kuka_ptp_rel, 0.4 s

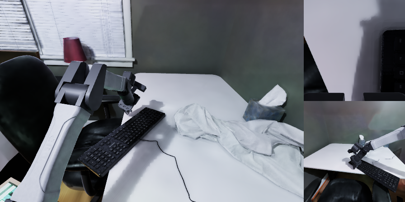R joints 9 145 114 -24 -1 21, 572 113 19, 56 12 -82, -12 -97 -22, 0. Camera -14 -252 507, 80 31 -51, 37 -93 3

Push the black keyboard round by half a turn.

PTP_REL {A1 -0.37, A2 0.77, A3 -0.35, A4 0.86, A5 -0.30, A6 -0.07}
